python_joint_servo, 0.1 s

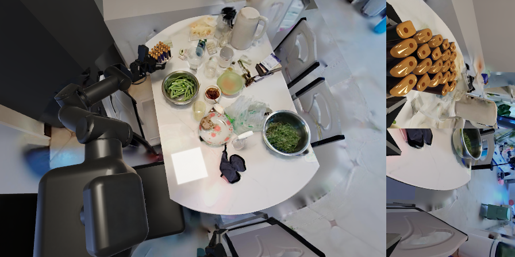R joints 21 -10 -10 -161 -21 80 0, 358 -221 219, 80 15 -58, 17 -99 -2, 107. L joints 51 33 47 -91 60 4 3, 185 762 131, 67 61 -41, 67 -74 1, 91. Camera 239 8 1068, 6 30 -95, 98 -19 0
right.servo_j([0.371, -0.168, -0.181, -2.802, -0.360, 1.403, -0.004])
right.gripper.move(0.107)
left.servo_j([0.895, 0.574, 0.818, -1.592, 1.045, 0.070, 0.051])
left.gripper.move(0.091)

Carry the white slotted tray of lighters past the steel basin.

left.servo_j([0.731, 0.653, 0.767, -1.365, 1.040, 0.063, 0.082])
left.gripper.move(0.074)
